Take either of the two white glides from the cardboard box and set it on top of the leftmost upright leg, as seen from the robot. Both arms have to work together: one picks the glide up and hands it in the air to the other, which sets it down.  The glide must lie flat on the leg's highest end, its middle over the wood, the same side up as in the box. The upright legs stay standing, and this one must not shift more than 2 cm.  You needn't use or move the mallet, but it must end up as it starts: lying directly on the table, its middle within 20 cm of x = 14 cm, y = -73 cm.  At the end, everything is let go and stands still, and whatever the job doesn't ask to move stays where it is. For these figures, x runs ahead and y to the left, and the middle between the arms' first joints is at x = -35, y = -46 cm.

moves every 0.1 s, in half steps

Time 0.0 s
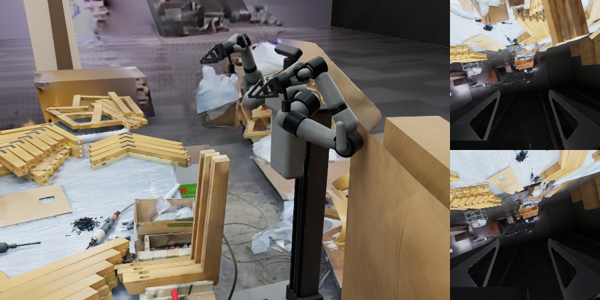C521 R475597774413538468521470407089e539644840 L524610666411538473520478404090e607647646

R497510501500496500500
R495522502501492498500
R490550505501484498500
R485572505501476496500
R476602508498468493500
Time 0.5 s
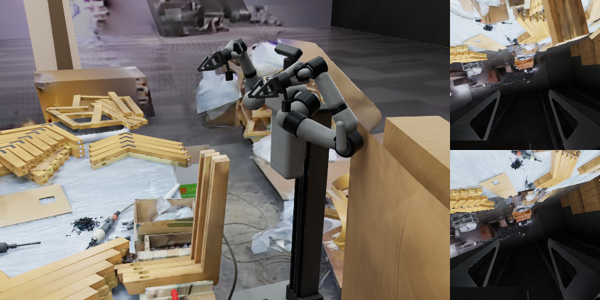C521 R473608775420540455535470411089e542651839 L524610666411538473520478404090e607647646

R470618506497462490500e514572478
R466626499496462486500
R465612492495464485500
R458608481494468481495
R453602471494472476495
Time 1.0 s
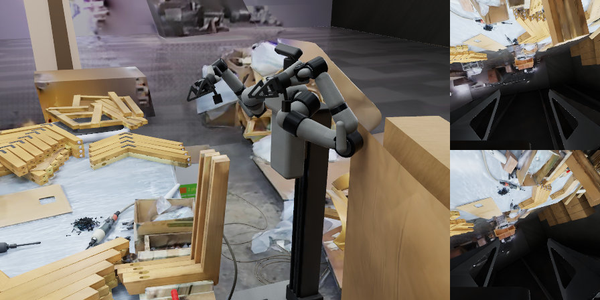C521 R463641772446549431555458427086e539665833 L524610666411538473520478404090e607647646

R449594458495478473484e457498495
R445590453497484467487e454474509
R446588438503492463481
R446580430505500462487
R453566430510504465484
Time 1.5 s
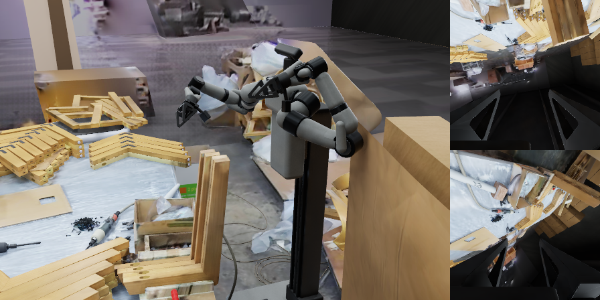C521 R451665756473560425544438434055e526658834 L524610666411538473520478404090e607647646

R457562436513508469491
R465550439516510474487
R468542442518512479492
R468540435520516480487
R471542422519518475491
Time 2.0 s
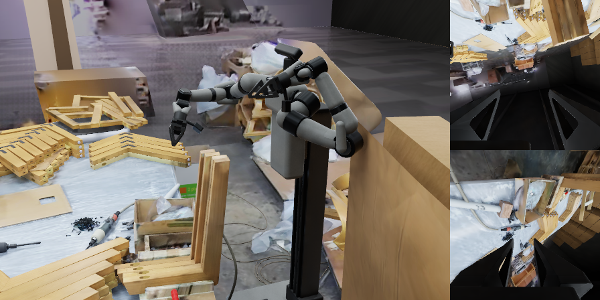C521 R445683739484577438518441422034e510646828 L524610666411538473520478404090e607647646

R482548402521520471489
R486554391525520471494
R499558385526520473500
R504562387528522474500
R514566390532520475500
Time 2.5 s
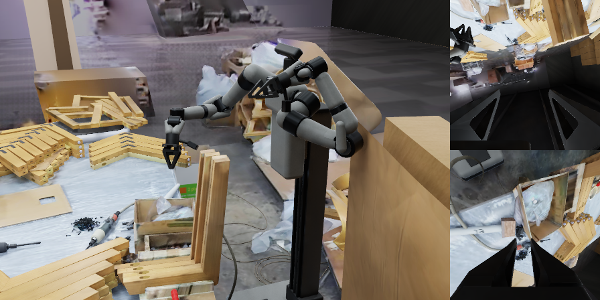C521 R444701713498593462487462408025e498656804 L524610666411538473520478404090e607647646

R517570393536520477500
R524566398533516480500
R529562402532514482500
R524552421529512485500e483476386
R522542433524508487500e488462398
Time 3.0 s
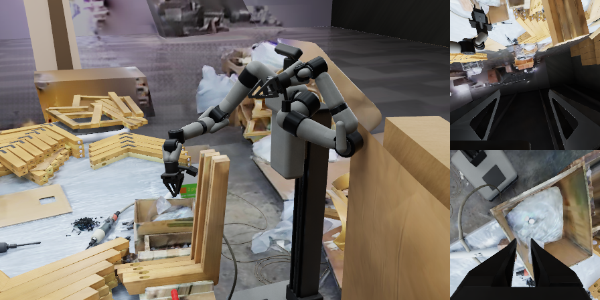C521 R451720692513599490470494405025e494658774 L524610666411538473520478404090e607647646

R509522452517506495500
R505514463511506498500
R506510477507502498500
R503508491507500498500e495470473
Re492470487
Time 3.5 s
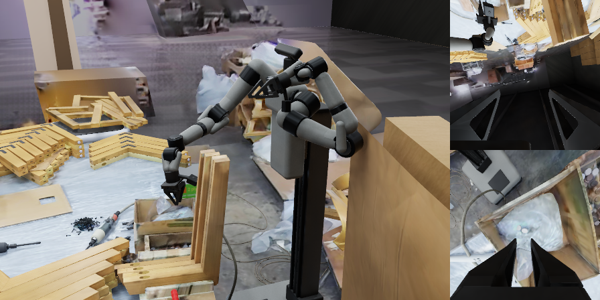C521 R452724686515599498467504406025e493653762 L524610666411538473520478404090e607647646

R494496500
R498494495
R499496496
R499498497
R499498497
R499496497
R499496497
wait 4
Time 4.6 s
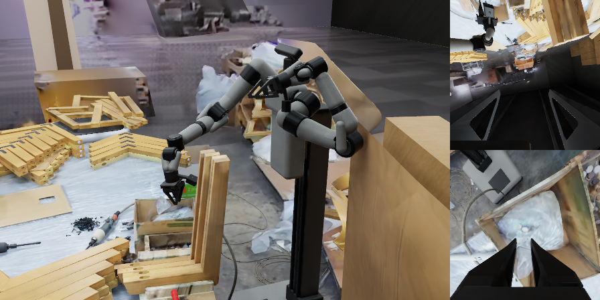C521 R452724686515599498467504406025e493652761 L524610666411538473520478404090e607647646

hold
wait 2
R500510500497502501500
R497518501
R496534505495502502500
R494550511493504502500
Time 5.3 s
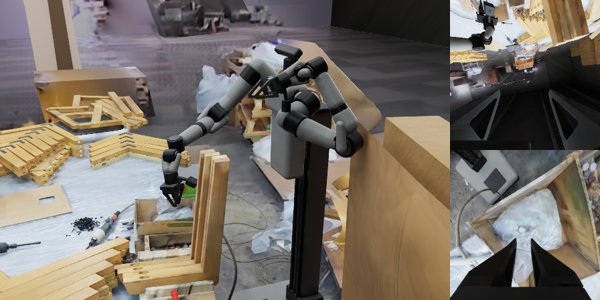C521 R451727685513599494465499406025e493653761 L524610666411538473520478404090e607647646

R496550511495502502500e503506499
R494540511497502501500e501502496
R496522505
R499510497497498501500
R501506498
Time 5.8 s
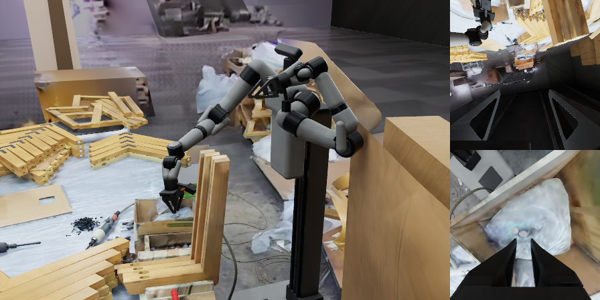C521 R450734686512599491463496407025e494654760 L524610666411538473520478404090e607647646

R501506503
R501504503
hold
hold
hold
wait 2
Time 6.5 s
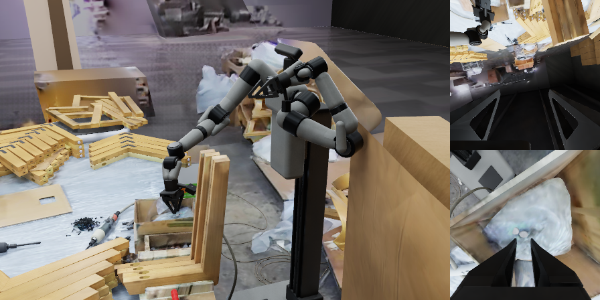C521 R450734686512599491463496407025e494654760 L524610666411538473520478404090e607647646

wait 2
R500504500
R502506501
R502512501
R504516499
R504514499
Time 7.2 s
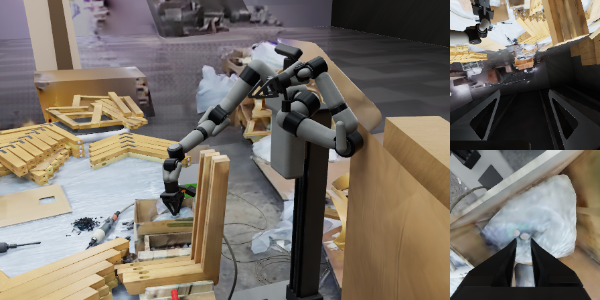C521 R451737687512599491463496407025e494655760 L524610666411538473520478404090e607647646

R504510499
R501506498
R501506498
hold
hold
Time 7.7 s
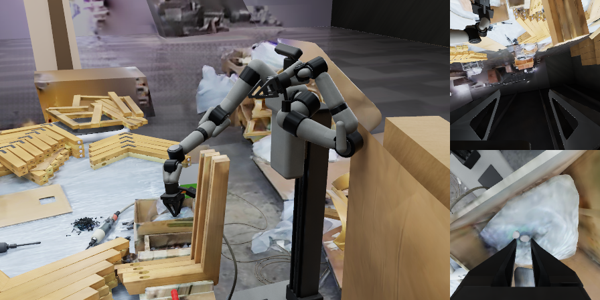C521 R451738687512599491464496407025e494655759 L524610666411538473520478404090e607647646

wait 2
R501500498
hold
R503498497
R504496495
R501498496
R501504498
R502504501
R503504499
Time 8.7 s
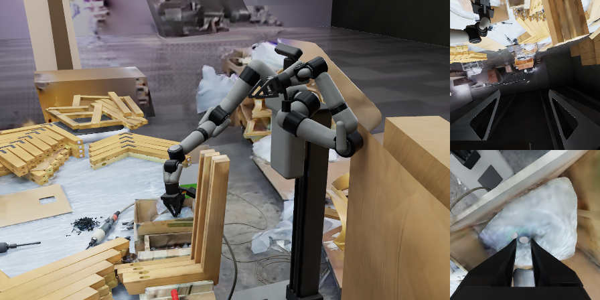C521 R451738686512599491464496407025e494655759 L524610666411538473520478404090e607647646

hold
hold
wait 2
R500502500
R497502501
R497502501500500500495
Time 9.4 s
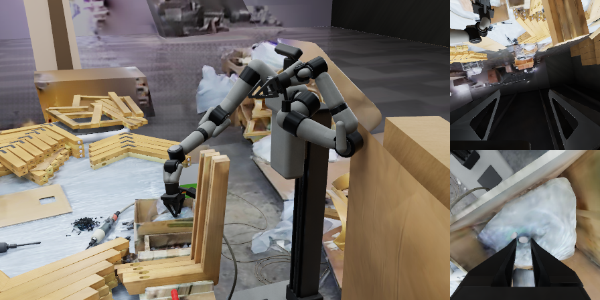C521 R451738686512599491464496407025e494655758 L524610666411538473520478404090e607647646

R499502502500500500495
R499502502500500500492
R499502502500500500492
R499502502500500500492
R501502503500500500494
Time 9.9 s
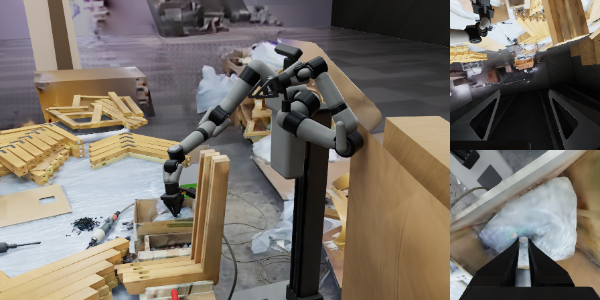C521 R451738686512599491464496407015e494655758 L524610666411538473520478404090e607647646

R501502503500500500495
R499500502500502500495
R500500500498500499506
hold
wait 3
R499490502500502500500 L494504500504500499500
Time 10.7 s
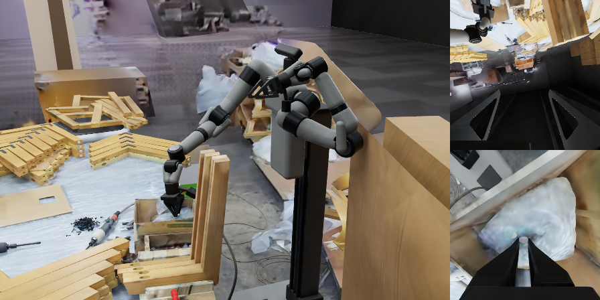C521 R451738685512599490464495407015e494655759 L523610666411538473520478404090e607647646

R499478502 L488508498510498497500
R497450503501506496500 L472516496519496494492
R495428507503510492500 L459522496528496493492
R494390506503516491500 L442536496540496489485
R498370506504518489500 L432540493548494485490
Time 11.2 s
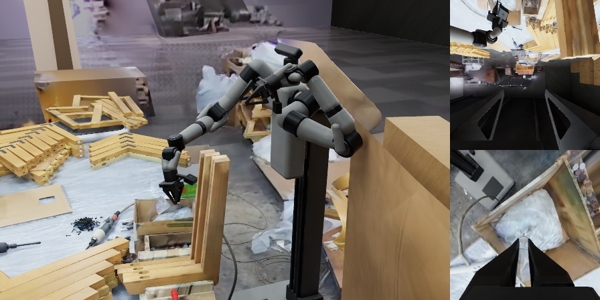C521 R452721685518598489455498411015e492652766 L514615665415549482523503403073e606645645

R508362501505522485500 L428542493550492484485
R516366497507528481500 L430540494550492484490
R526366492505530479500e481436512 L432540495550492486485
R529364491504532478500e480424508 L431538492552492487491e492464487
R529362491505532479500 L431538492552494485485e486460486
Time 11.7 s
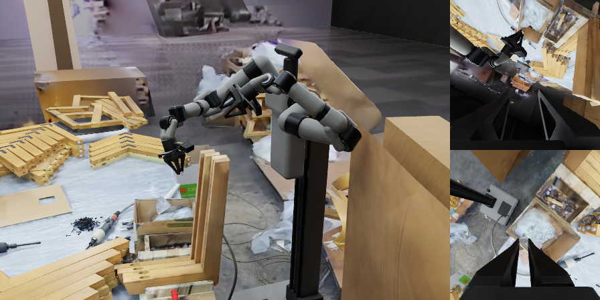C521 R457687683532593485434511426015e487638770 L496625664423563503531543415048e603639641

R536364487504534476500 L431544492551494482490
R536372487504532476500 L430546499551494482485
R533376491505530479500 L430540499552492485491
R529394491505526480500 L434540502550494486487
R524410494504522482500 L436540507547494487492
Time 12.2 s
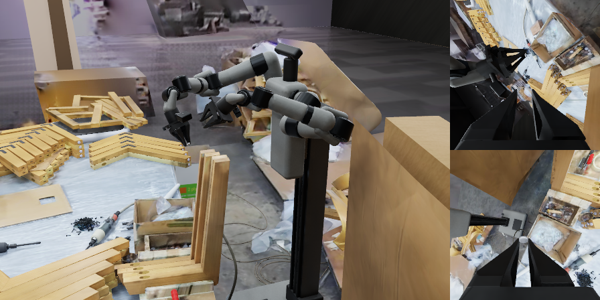C521 R465658679545586476420526446015e487619768 L478635663431566529544570444024e595630637

R520430497505518487500 L445538518540494489491
R518442496504514489500 L453538526536496489495
R516460497503508491500 L470534536526498492500
R511476500502506494500 L481530536517496493500
R513488498e510468497 L492520533512498496500
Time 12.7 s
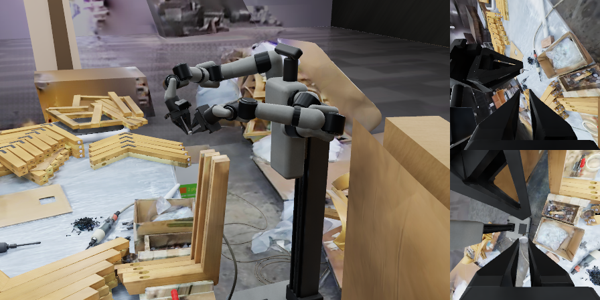C521 R468648679548583473417533455015e488610767 L469643669433562542550578464016e588626635

R511494500e511466498 L496514524507500498500
R500492500 L497506509
R497492501 L498504506
R499496502
R502496501
R502496501
hold
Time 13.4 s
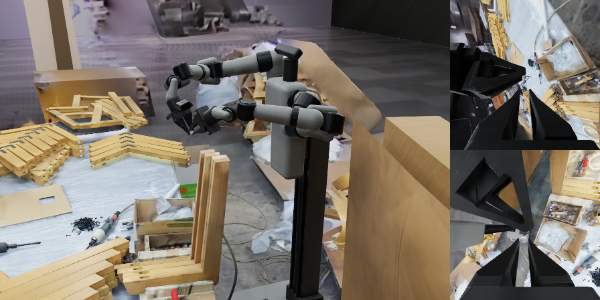C521 R469648679548584474417533455015e489606766 L469644671434561543551579465016e588626635

R502496501
hold
hold
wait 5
L499500504
L499502510
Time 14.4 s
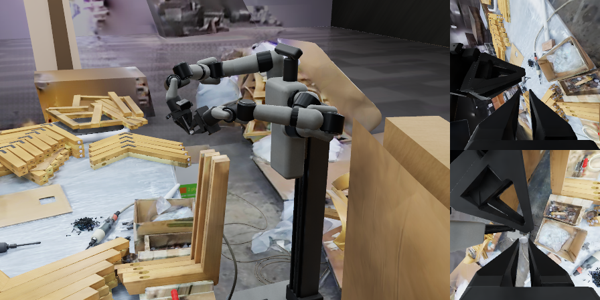C521 R469648679548583473417534455015e489606766 L469644672434561543551579466016e588626635

L497504516
L497504516
L497502514
L499502510
L499500508
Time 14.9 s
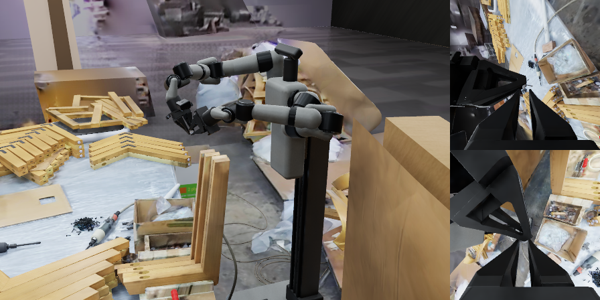C521 R469648679548583473417534455015e489606766 L468646675434561543551579466016e587625635

L499500504e499488497
L499498504e499486497
L498494499
L499490497
L499492497
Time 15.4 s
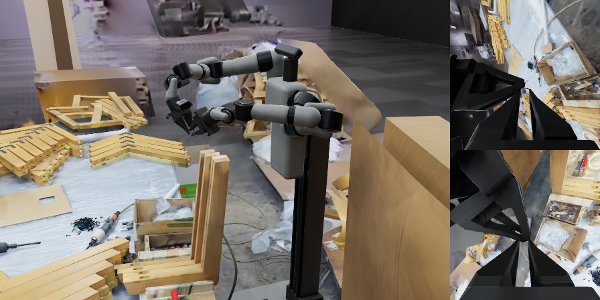C521 R468648679548584474417534455015e489606767 L468647676435562544552579466016e586623635

L499492497
L499492497
L499492497
L499492497
L499492497
L499494497
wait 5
L502502501501500498495
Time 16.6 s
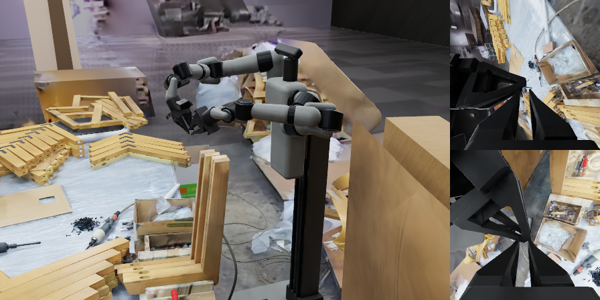C521 R468647679548583473417534455015e489606767 L468646676434561543551579466015e586623635

L501502503501500498495
L499502504
hold
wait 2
L499500502500500500495
L499500502500500500495
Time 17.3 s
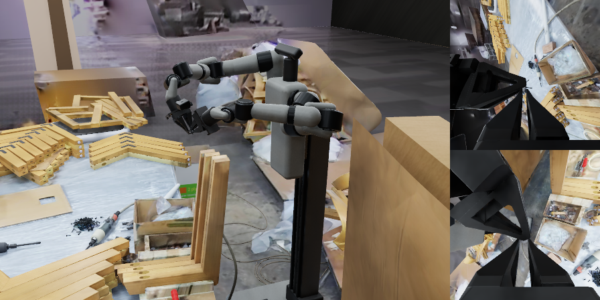C521 R469648679548583473417534455015e489606767 L468646676434561543551579466005e586623635

L500500500500500500495
hold
hold
hold
R500500500500500500515 L499500502500500500506
R498500499500500500515
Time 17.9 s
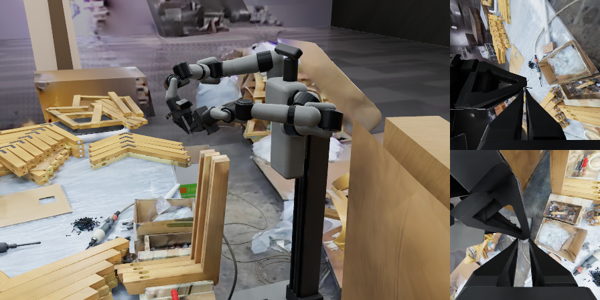C521 R469648679548583473417534455023e489606767 L468646676434561543551579466003e586623635

R500500500500500500510
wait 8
L503496491
L506490483
L514476460
L516466438501496498500
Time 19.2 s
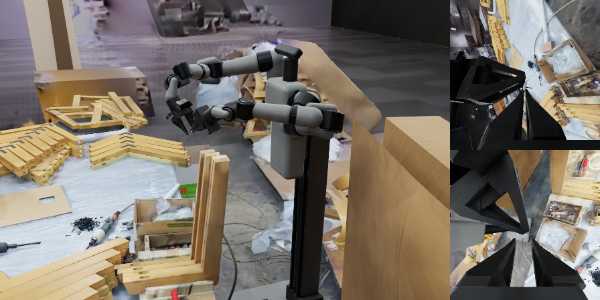C521 R469648679548583473417534455028e489606767 L470644672434562543551578465003e588624635

L523460406499486496500
L534458393500480494500
L535456383500472494500
L535458383500470494500
L537458384498470493500
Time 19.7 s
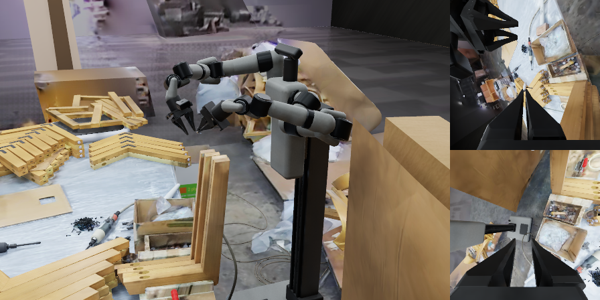C521 R469648679548583473417534455028e489606767 L477635645432568528563574476003e595631636

L537460379498468493500
L538462382498468493500
L538464382496468492500
L539468380496466492500
L539472380497468490500
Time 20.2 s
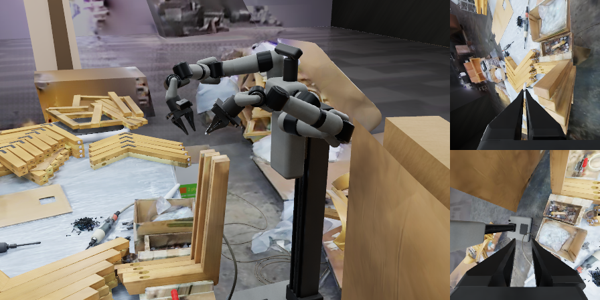C521 R469648679548583473417534455028e489606767 L486626615432573507573569494003e596632636

L537482384497470490500
L535492389496472492500
L529518413498480493500
L525534428500486494500
L521540448499490496500
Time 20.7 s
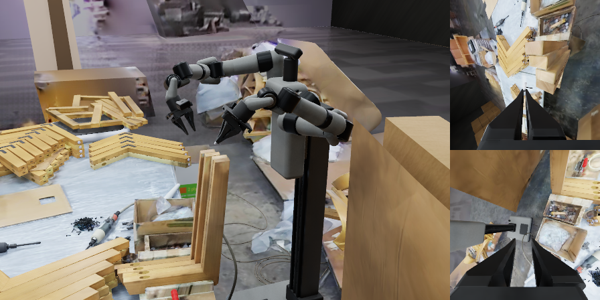C521 R469648679548583473417534455028e489606767 L493628592435576493576565508003e595631636

L516536461499494497500
L511528474
L509522480501496498500
L506510489
L505506493
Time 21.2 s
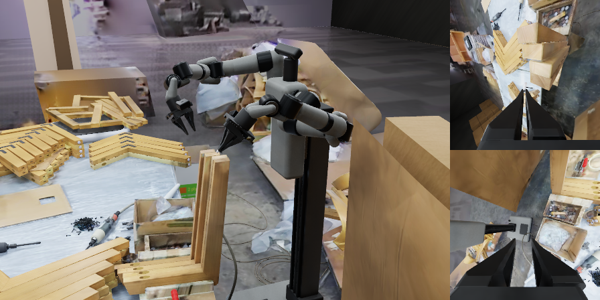C521 R469648679548583473417534455028e489606767 L495632588436577492576564509003e595632636

L504504495
L504504495
L504504495
L504504495
L504504495
L504504495
L503504497
L503504497
L503504497
L504504495
L504504495
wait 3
L502506501
L504510501
L506514506
L505518510
L503514510
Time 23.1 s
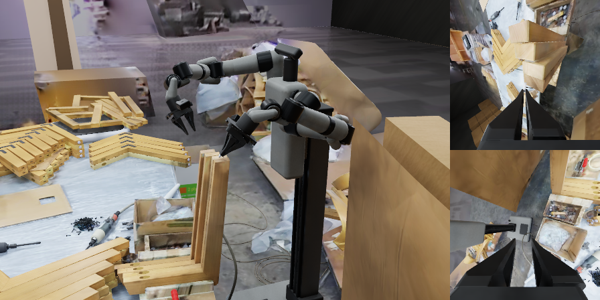C521 R469648679548583473417534455028e489606767 L496636588437577492577564510003e597634637

L504512506
L502506505
L501502504
hold
hold
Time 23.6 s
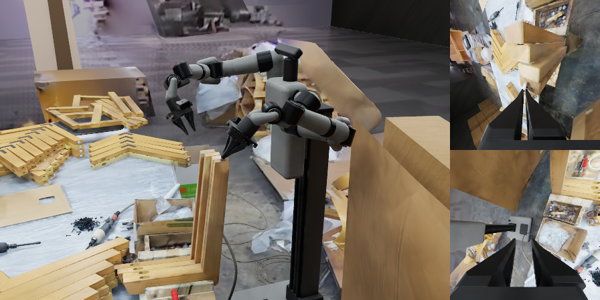C521 R469648679548583473417534455028e489606767 L497638589437577491576564510003e598636637

hold
hold
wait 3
L500500500500500500514
L500500500500500500508
hold
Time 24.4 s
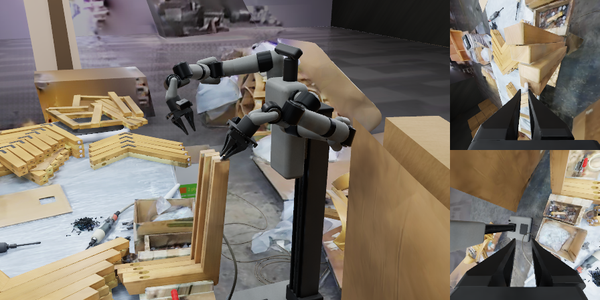C521 R469648679548583473417534455028e489606767 L497638589437577491576564510012e598636637

hold
hold
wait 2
L504496501
L506494500
L510490501
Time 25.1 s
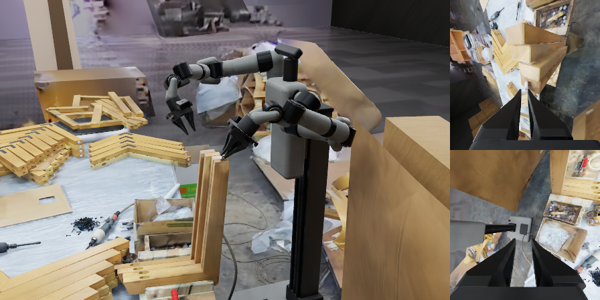C521 R469648679548583473417534455028e489606767 L498637589436577491576564510011e598636637

L514488503
L518482504
L520480505
L520476505
L519474507
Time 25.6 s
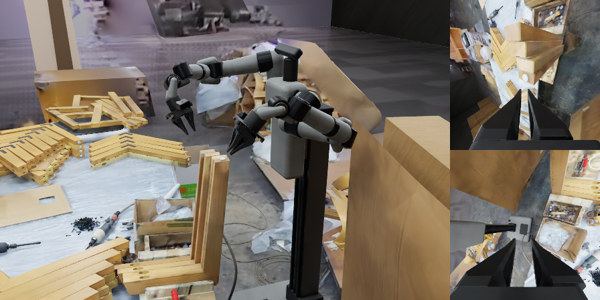C521 R469648679548583473417534455028e489606767 L503633588437577490577563511011e599637638

L516476508
L516478508
L513482507
L511486506
L507490505
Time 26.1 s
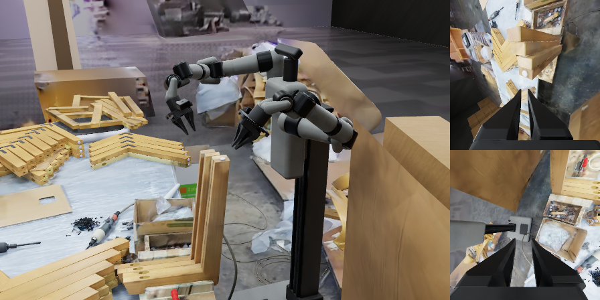C521 R469648679548583473417534455028e489606767 L506630589437577490577563511011e600638638

L505492504
L500492506
L500494506
L501494504
L501494504
L501496504
L500494506
L500494506
L501496504
L501496504
L501496504
L499496504
L501496504
L499496504
L499496504
L498496506
L498496506
L500496506
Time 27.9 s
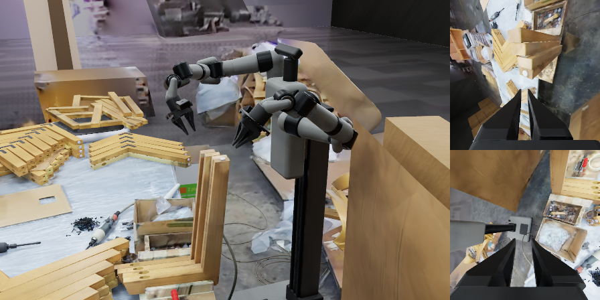C521 R469648679548583473417534455028e489606767 L506629590437577491576564510011e600638638

hold
hold
hold
hold
hold
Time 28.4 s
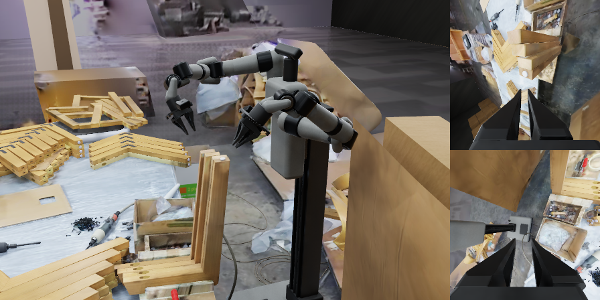C521 R469648679548583473417534455028e489606767 L506629590437577491577564510011e600638638

hold
hold
hold
hold
hold
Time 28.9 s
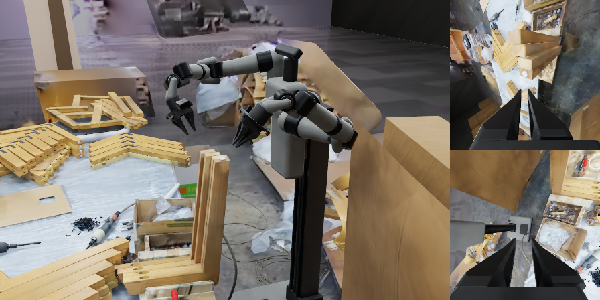C521 R469648679548583473417534455028e489606767 L506629590437577491577564510011e600638638

done
